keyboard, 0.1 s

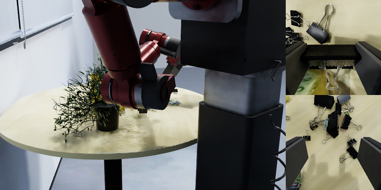R 114 319 1438, -48 85 22, 54 10 83, 60. L -2 372 1182, -4 89 46, 8 46 -88, 50. Camera 411, 0 28 96, 100 0 0

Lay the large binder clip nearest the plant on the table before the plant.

L> d2 r6 s6 k1 x13
